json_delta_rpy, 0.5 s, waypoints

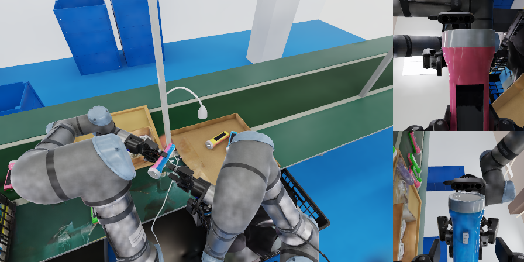R 373 99 249, 54 84 9, -4 -8 100, 67. L 436 129 255, -39 -90 -19, 8 17 -98, 41. Camera -98 24 962, 70 -4 -72, -4 -100 1

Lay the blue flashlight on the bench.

{"right": {"position": {"x": -0.1, "y": 0.0, "z": 0.1}, "rotation": {"roll": 0.1, "pitch": 0.0, "yaw": 0.0}, "grip": 0.75}, "left": {"position": {"x": -70.6, "y": 39.8, "z": -40.8}, "rotation": {"roll": 4.9, "pitch": -28.7, "yaw": -17.3}, "grip": 0.02}}
